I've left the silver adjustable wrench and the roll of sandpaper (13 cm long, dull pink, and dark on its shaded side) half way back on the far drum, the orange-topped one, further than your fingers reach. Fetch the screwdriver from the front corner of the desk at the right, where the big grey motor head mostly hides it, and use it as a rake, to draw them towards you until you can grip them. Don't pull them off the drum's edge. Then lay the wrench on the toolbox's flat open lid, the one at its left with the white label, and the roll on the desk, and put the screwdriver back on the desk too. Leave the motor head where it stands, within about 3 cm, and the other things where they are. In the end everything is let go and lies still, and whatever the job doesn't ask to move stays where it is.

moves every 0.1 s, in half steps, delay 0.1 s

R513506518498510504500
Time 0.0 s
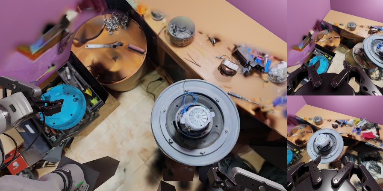C576 R559668227517588545592502462089e491619093 L404667291517587546593501463089e369619143

R525514534496518507500
R546524566494530511500
R555528583494540515500
R562532594492544514494
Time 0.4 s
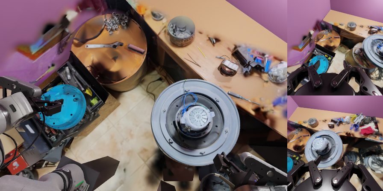C576 R565672236518590540584507446089e495608105 L404667291517587546593501463089e369619143

R562532594491546516494
R563530592493546517492
R562530591493546517500
R562530594493546517495
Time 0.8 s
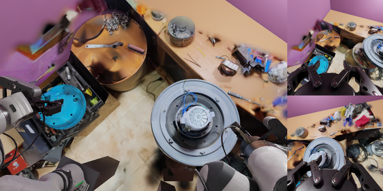C576 R578680255519594528559512420082e505594136 L404667291517587546593501463089e369619143

R560530595491546516500
R562528594491546516500
R562530591490546518500
R562530591490544518495
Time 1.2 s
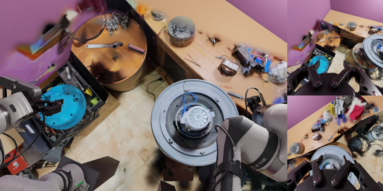C576 R591687274515597517525513404078e520594163 L404667291517587546593501463089e369619143

R562530594493544517495
R559532592493546517494
R559534587492546518500
R551542581492546518495
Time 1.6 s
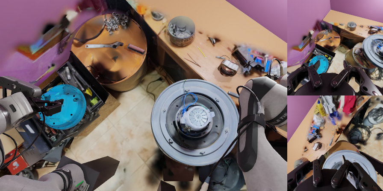C576 R604695293506599508489509401071e536605187 L404667291517587546593501463089e369619143

R546548573492544518500
R539568562492534514494
R536580559494526511500
R526602544498514504494
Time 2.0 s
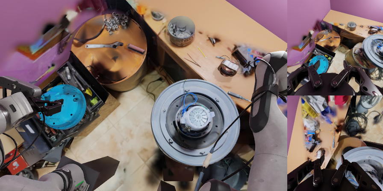C576 R613708307496600502460500408066e548626205 L404667291517587546593501463089e369619143

R518612530
R506610515502500501494
R500604504
R500584500
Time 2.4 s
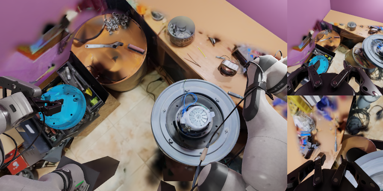C576 R616732312495600502457499410060e553641213 L404667291517587546593501463089e369619143

R500568500
R499544502
R499532502
R499512502
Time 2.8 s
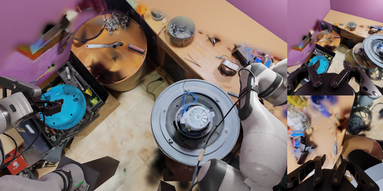C576 R616745312495600502457499410059e554646214 L404667291517587546593501463089e369619143

hold
hold
hold
hold
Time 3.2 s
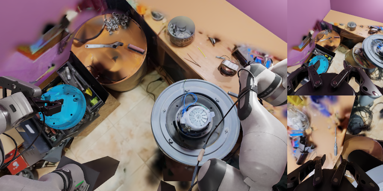C576 R616746312495600502457500410059e554647214 L404667291517587546593501463089e369619143

hold
R498522499500500500495
R498544499500500500495
R498576499501500498492
R498590499
R498582499501500498493
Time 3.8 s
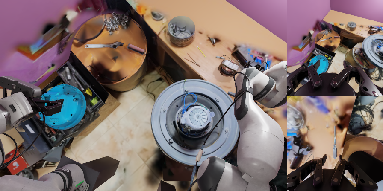C576 R615757311495600502457499410051e554650215 L404667291517587546593501463089e369619143

R500570500
R499552502500500500492
R499546502500500500495
R500534504500500500493
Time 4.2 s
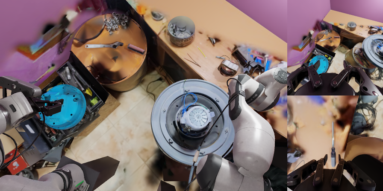C576 R614772310495600502457500410043e555658217 L404667291517587546593501463089e369619143

R500526504
R501514503
R499510502
R501504503500500500462
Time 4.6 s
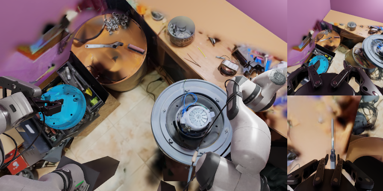C576 R614777311495600502457499410038e555662218 L404667291517587546593501463089e369619143

R501502503500500500462
R500502500500500500465
R499504497500500500476
R499504497500500500478
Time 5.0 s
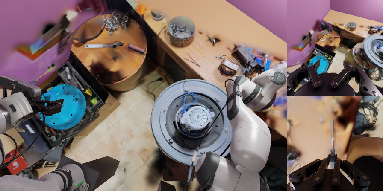C576 R614777311495600502457500410023e555663218 L404667291517587546593501463089e369619143

R499504497500500500478
R499504497500500500478
R499504497
R499504497
R499504497
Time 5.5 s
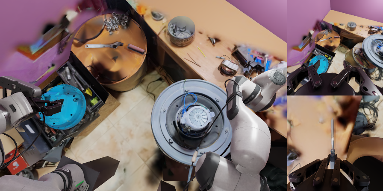C576 R614777311496600502457500410023e555662218 L404667291517587546593501463089e369618144

R499504497
R499504497
R499504497
R499504497
R499504497
R499504497
R499504497
R499504497
R499504497
R499504497
R499504497
R499504497
R499504497
R499504497
R503478499 L504504514497504505500
R504452500 L509508525495508509500
R507400504 L517512548491514516500
R506370506 L522516560489518519500
R505360503498492499490 L532528570486524517493
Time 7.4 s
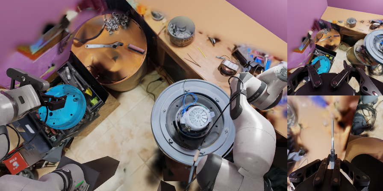C576 R616763312496600502457500410023e555655217 L407669297513590541589507455089e370610153

R505368503499486497490 L541536575485528515493
R505370503497486496490 L547544572486532508491
R504364500497486496490 L549546568488534505500
R494364506497482496490 L554550559488534498494
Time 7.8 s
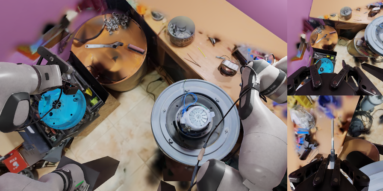C576 R616735312497600501466500406023e552643214 L416678311512595528576510436080e375596179

R483368511498482495490 L558552557489534496500
R439404528505486503490 L561552554490534492495
R404434541511490513490 L561550552492534489500
R383476550515492518490 L561548547495534484495
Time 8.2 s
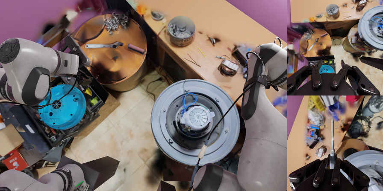C576 R607711317496600503477502403023e549636212 L428689322520596517557502418074e380592201

R384494553515494518490 L561546543498534483500
R380504552515494518490 L560542540501534482495
R380498552515494518490 L560538540502532480500
R381496551516496516490 L558532539504530477495
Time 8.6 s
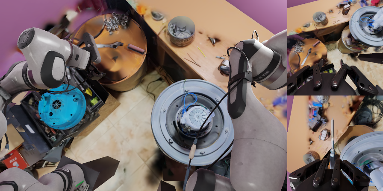C576 R581710328481597513481509402023e543630211 L441699331535593509534496406068e388593218

R379498550514496517490 L556528535506530476500
R375504548514494517490 L553522536509528475495
R377504549515494518490 L550518537512528475500
R379508545516494516490 L548514538514526474495
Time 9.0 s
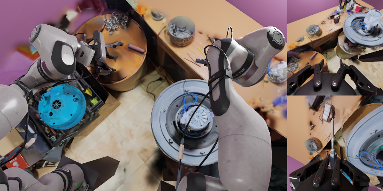C576 R555711338468592521484517403023e538627212 L453705338552586504512498401063e396597229

R378508540515494518490 L544510536516524475500
R373508540515496518490 L541506537520522477495
R376512539515496518490 L539502537522520476500
R376518539516494516490 L533500536524518477500
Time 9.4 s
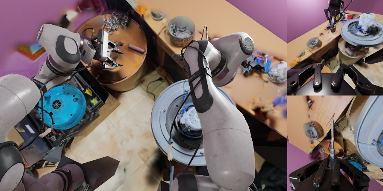C576 R527714347456585529485525404023e534627214 L462707345566575504494511401057e400601238

R376516539517494519490 L527498533523516479500
R384514536515496518490 L520496529520512484500
R390512533515496515490 L519496529519510486500
R410508530512496511490 L513498521516508488495
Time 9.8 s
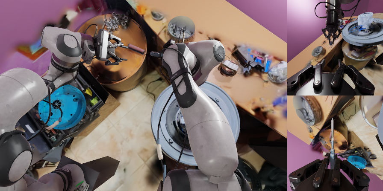C576 R501719354444575536485533407023e530631217 L467707352577564508486528405056e401605244

R425504527510496510490 L510498519513506489495
R455500519507498508490 L507498513508504493500
R470498513505498507490 L506496510507502495500
R486492508 L504498505
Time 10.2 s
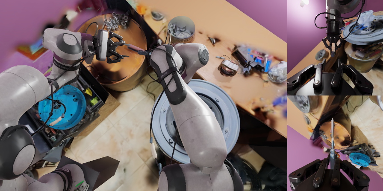C576 R487722358439569538485537408023e528636221 L469706355581558510485537408051e401606246

R496490507
R503492504
R499494502
R498492504
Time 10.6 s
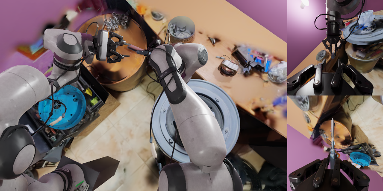C576 R486722358438568538485538409023e528637221 L469706355581557511485539409051e401606246

R499494502
hold
hold
hold
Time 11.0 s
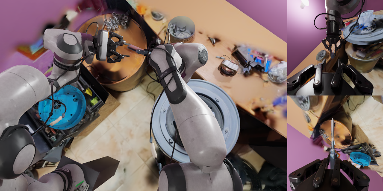C576 R486721358438568539485538409023e528637221 L469706355581557511485539409051e401607247

hold
L521514503
L543530505
L560542508500500500492
L560540511500500500492
L544526508500500500492
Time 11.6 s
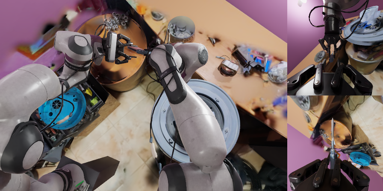C576 R486721358438568539485538409023e528637221 L479713356581557510485538409046e405610250

L531518506
L512506502500500500460
L502500501500500500460
L498500499500500500463
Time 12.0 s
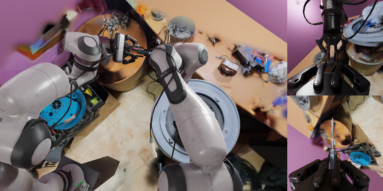C576 R486721358438568539485538409023e528637221 L484716357581557510485538409033e408613253

L499500497500500500473
L499500497500500500477
L499500497500500500477
L499500497500500500477
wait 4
R502498501500502500524
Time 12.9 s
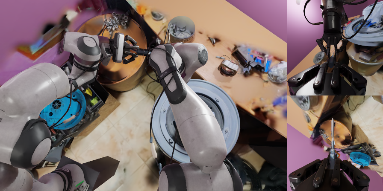C576 R486721358438568539485538409023e528636221 L484716357581557511485538409024e407613253

R502498501500502500524
R504496502500502500524
R502498496500498500515
R518480485500498500507 L480510516504498509490
